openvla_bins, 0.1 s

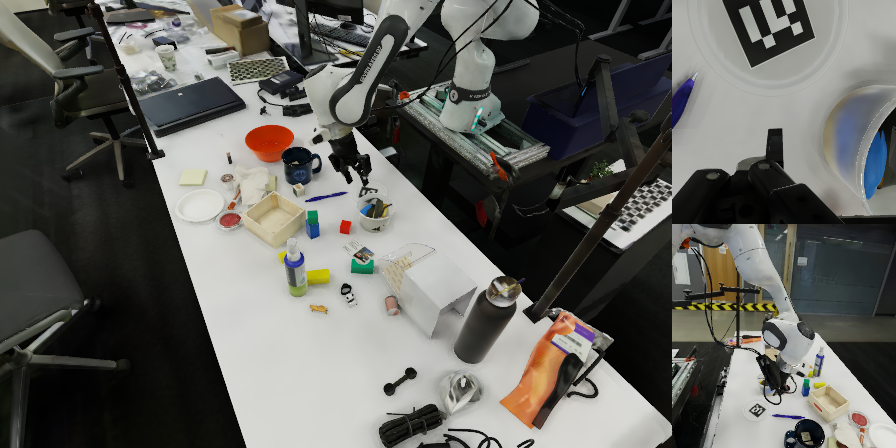R 65 -129 1154, 33 74 59, 74 18 -65, 58. Camera 848, 0 -69 -73

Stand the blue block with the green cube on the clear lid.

126 133 118 135 118 121 168
